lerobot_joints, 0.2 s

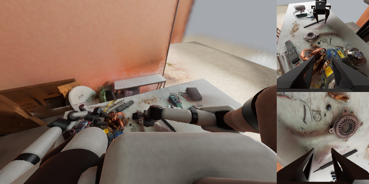R joints -28 31 -77 -119 -22 76 -48, 327 -4 92, 0 9 -100, 100 0 0, 49. L joints 44 69 32 -113 29 -20 -83, 318 271 144, 0 -84 -54, -100 0 0, 46. Torso joints 689. Base. Camera 63 60 691, 70 0 -72, 0 -100 1
{"right_j1.pos": -28.3, "right_j2.pos": 31.4, "right_j3.pos": -77.3, "right_j4.pos": -119.4, "right_j5.pos": -21.9, "right_j6.pos": 75.7, "right_j7.pos": -47.7, "right_grip.pos": 55, "left_j1.pos": 43.6, "left_j2.pos": 69.0, "left_j3.pos": 31.6, "left_j4.pos": -113.1, "left_j5.pos": 29.4, "left_j6.pos": -20.4, "left_j7.pos": -82.8, "left_grip.pos": 52, "t1.pos": 688.8, "forward.pos": 0.0, "left.pos": 0.0, "turn_left.pos": 0.0}

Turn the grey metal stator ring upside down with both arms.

{"right_j1.pos": -28.3, "right_j2.pos": 31.4, "right_j3.pos": -77.3, "right_j4.pos": -119.4, "right_j5.pos": -21.9, "right_j6.pos": 75.7, "right_j7.pos": -47.7, "right_grip.pos": 56, "left_j1.pos": 43.6, "left_j2.pos": 69.0, "left_j3.pos": 31.6, "left_j4.pos": -113.1, "left_j5.pos": 29.5, "left_j6.pos": -20.4, "left_j7.pos": -82.8, "left_grip.pos": 53, "t1.pos": 688.8, "forward.pos": 0.3, "left.pos": 0.1, "turn_left.pos": 0.0}
